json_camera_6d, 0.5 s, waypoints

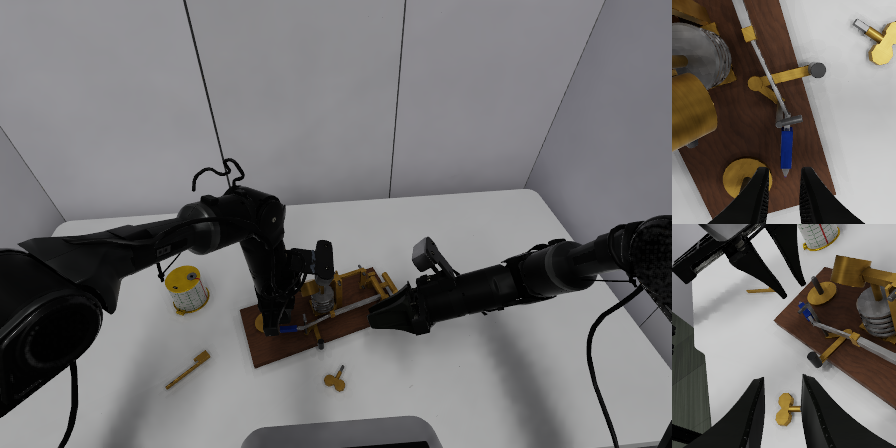R 64 140 593, -90 31 31, 25 -21 95, 19. L -86 145 640, 8 73 68, 4 68 -73, 16. Camera 635, -1 -73 -69
{"right": {"position": [0.064, 0.140, 0.593], "rotation": [-0.354, -0.929, -0.107, 0.254, -0.206, 0.945], "gripper": 0.019}, "left": {"position": [-0.086, 0.145, 0.640], "rotation": [0.996, -0.083, -0.029, 0.035, 0.678, -0.734], "gripper": 0.016}}

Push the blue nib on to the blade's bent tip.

{"right": {"position": [0.064, 0.140, 0.593], "rotation": [-0.355, -0.929, -0.105, 0.255, -0.204, 0.945], "gripper": 0.018}, "left": {"position": [-0.094, 0.135, 0.629], "rotation": [0.997, -0.067, -0.031, 0.022, 0.675, -0.737], "gripper": 0.016}}
